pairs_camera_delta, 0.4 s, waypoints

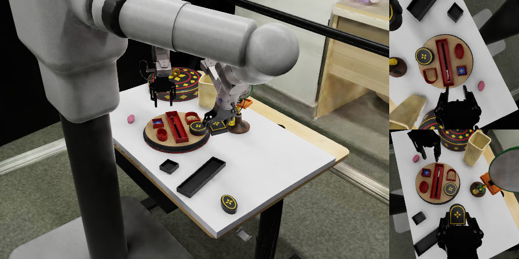R 67 -17 1243, -12 47 88, 94 -23 25, 52. L -107 -92 1406, 2 93 36, -99 7 -13, 44. Camera 783, 0 -83 -55

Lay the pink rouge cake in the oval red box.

R: position x=-73 y=-58 z=+120 rotation rx=-1.8 ry=+6.7 rz=-0.8 grip=-41 | L: position x=-106 y=+8 z=+25 rotation rx=-5.5 ry=+9.1 rz=+5.7 grip=-1
